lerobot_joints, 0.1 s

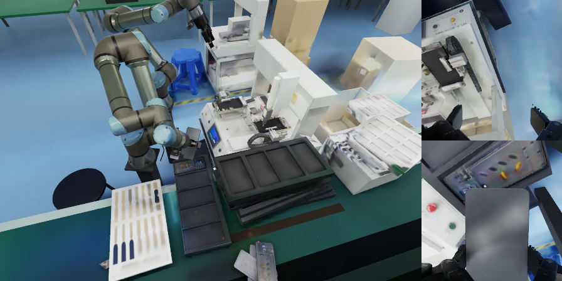R joints 30 -120 137 -81 -64 218, 290 -248 169, 18 57 -81, -97 25 -4, 75. L joints 73 -127 112 -103 -82 -14, 368 319 432, 48 1 -88, -1 100 1, 87. Camera 442 -916 963, -5 66 -75, 100 7 0
{"right_j1.pos": 30.0, "right_j2.pos": -120.4, "right_j3.pos": 137.2, "right_j4.pos": -80.8, "right_j5.pos": -63.8, "right_j6.pos": 217.9, "right_grip.pos": 86, "left_j1.pos": 73.4, "left_j2.pos": -127.4, "left_j3.pos": 111.6, "left_j4.pos": -102.5, "left_j5.pos": -81.9, "left_j6.pos": -14.1, "left_grip.pos": 99}

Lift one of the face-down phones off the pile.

{"right_j1.pos": 31.5, "right_j2.pos": -124.1, "right_j3.pos": 140.7, "right_j4.pos": -80.4, "right_j5.pos": -61.9, "right_j6.pos": 223.7, "right_grip.pos": 39, "left_j1.pos": 73.4, "left_j2.pos": -127.4, "left_j3.pos": 111.6, "left_j4.pos": -102.5, "left_j5.pos": -81.9, "left_j6.pos": -14.1, "left_grip.pos": 99}
